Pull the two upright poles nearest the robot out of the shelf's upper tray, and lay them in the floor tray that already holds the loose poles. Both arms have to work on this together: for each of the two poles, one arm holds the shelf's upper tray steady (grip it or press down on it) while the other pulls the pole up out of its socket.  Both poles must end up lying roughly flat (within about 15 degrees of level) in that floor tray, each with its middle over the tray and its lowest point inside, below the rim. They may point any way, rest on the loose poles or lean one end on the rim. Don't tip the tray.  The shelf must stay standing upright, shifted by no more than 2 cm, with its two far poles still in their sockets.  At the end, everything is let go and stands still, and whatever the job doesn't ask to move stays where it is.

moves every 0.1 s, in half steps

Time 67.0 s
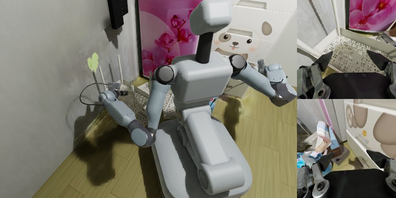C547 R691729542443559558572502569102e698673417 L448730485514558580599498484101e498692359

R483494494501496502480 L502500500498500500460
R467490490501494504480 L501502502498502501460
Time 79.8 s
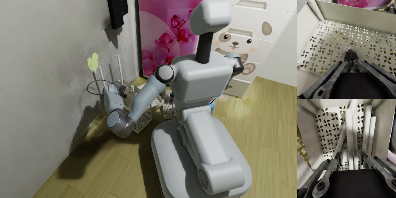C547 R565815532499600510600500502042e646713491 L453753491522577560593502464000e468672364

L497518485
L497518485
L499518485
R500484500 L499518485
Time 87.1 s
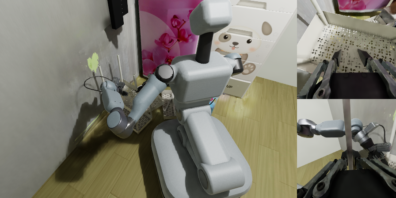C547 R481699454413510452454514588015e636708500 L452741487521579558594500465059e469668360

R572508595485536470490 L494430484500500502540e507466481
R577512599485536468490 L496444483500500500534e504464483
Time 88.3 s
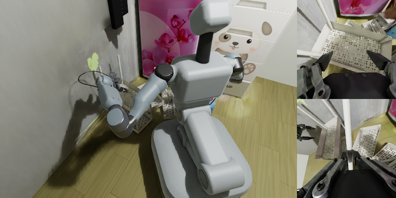C547 R529729509430571511555544571015e670698494 L450726481521579558594500466100e470657355

R573596555484540465490e503488513
R570606542484538465490e492488523
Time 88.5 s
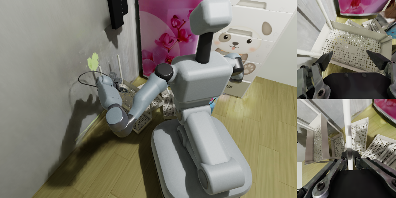C547 R536739514441579516570540559015e669698494 L450726481521579558594500466100e470655355

R570610542486536464490
R565618530482538463490
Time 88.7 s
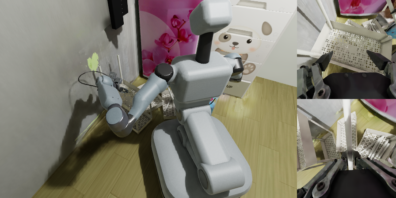C547 R543750519455587519582533546015e667699496 L450726481521579558594500466100e470655355

R556620524482538463490 Le492476500
R552626517482538465490e448522512 Le492472500
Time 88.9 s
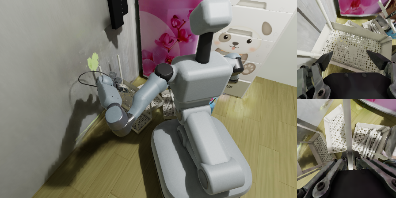C547 R548762521469593518591525532015e662702496 L450726481521579558594500465100e469653355

R548630514482538465490e443520515 L501502496
R544630513484536463490
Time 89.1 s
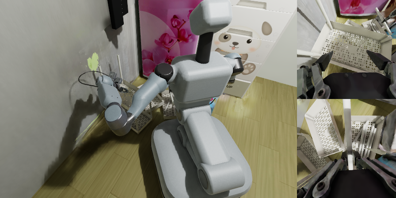C547 R552772522479596516596517521015e658703497 L450726481521579558594500465100e469652355

R537632509484534465490
R530630503487524476490 Le494482501
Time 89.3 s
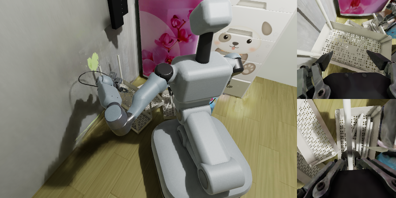C547 R555787523494599512600506507015e649707497 L450726481521579558594500465100e469651356

R525624500493514486490 Le493478502
R521604497496506491490e480508497
